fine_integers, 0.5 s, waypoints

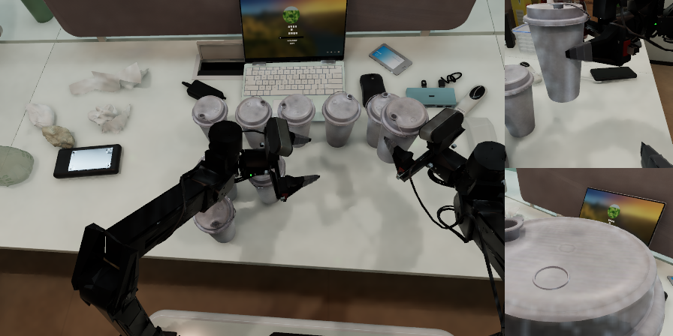R 443 -210 214, 74 66 -11, 66 -75 -2, 74. L 376 -23 212, 19 -96 -18, -98 -20 4, 87. Camera -14 -17 930, 45 14 -88, 8 -99 -11
44313,-21006,21356,-19041,-7016,-16976,7376,37636,-2313,21233,15190,-11920,12209,8724

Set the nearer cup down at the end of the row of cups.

50800,-30143,16297,-20385,-5181,-18296,5569,31116,-175,19225,19690,-7444,16484,8780
